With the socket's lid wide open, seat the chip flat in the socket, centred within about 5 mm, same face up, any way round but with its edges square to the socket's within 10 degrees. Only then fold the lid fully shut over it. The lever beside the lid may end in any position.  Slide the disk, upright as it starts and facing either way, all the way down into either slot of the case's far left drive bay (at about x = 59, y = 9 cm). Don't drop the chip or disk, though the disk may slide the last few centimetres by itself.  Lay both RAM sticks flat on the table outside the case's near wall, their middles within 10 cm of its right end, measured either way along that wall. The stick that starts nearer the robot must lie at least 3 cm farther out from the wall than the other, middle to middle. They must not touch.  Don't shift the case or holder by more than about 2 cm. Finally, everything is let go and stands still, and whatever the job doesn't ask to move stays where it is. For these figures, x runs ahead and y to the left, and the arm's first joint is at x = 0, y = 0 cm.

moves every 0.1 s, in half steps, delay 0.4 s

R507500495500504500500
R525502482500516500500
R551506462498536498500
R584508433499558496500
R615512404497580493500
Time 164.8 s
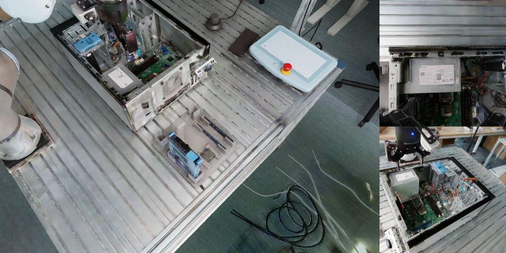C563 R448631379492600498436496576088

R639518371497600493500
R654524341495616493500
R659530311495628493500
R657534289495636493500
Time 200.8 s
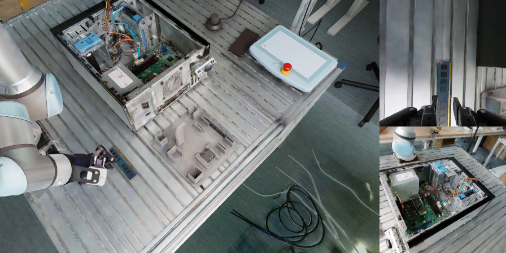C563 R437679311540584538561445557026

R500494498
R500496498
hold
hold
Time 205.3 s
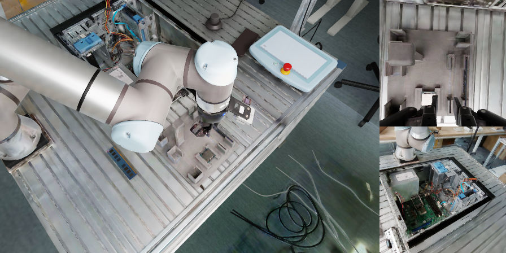C563 R513662330504600505572494569026

R506518511
R503508507
R502504502
hold
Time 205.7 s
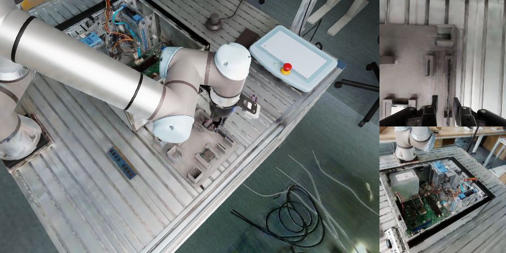C563 R520676340500600501572499569026

hold
hold
hold
R500510500
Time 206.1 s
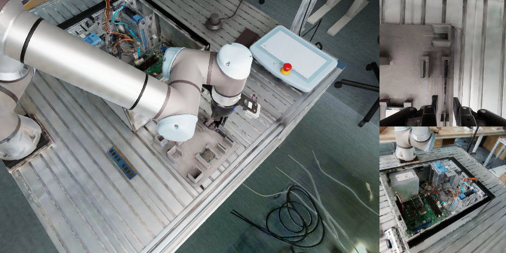C563 R521677341500600500572500569026

R500522500
R500534500
R498542500
R498538500
R498528500
R498518500
R498510502502500500474
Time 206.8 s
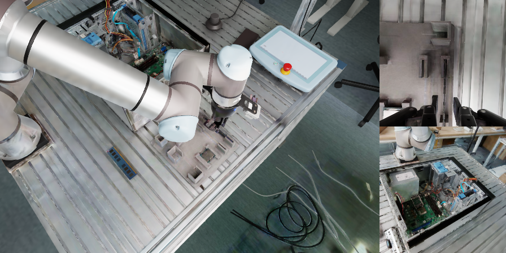C563 R521679341500600500572500569026

R496506501502500500474
R498504502502500500474
hold
R498500498500500500490
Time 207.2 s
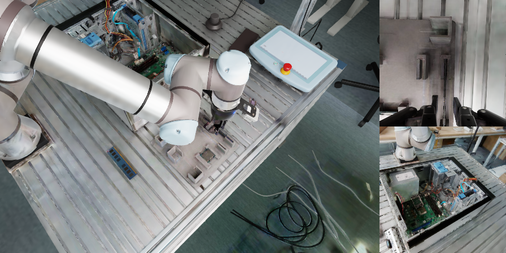C563 R521683341500600500572500569026

hold
hold
hold
hold
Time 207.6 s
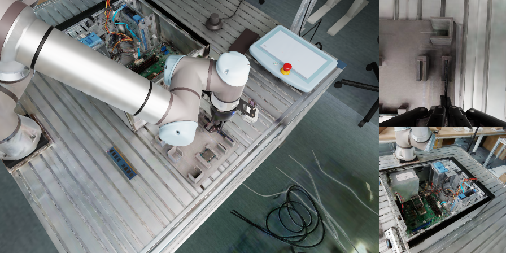C563 R521683341500600500572500569003

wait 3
R498488498
R498476498
R498464498
R500452498
R504444499
R504442499
R504442499
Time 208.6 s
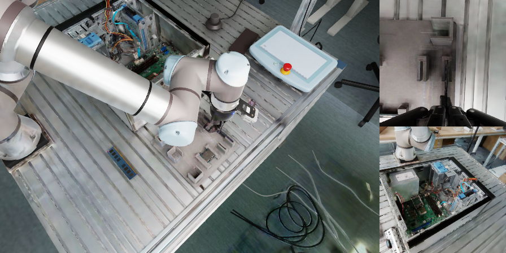C563 R520683341499600501572500569003

R504448499
R504460499
R504472499
R502480498
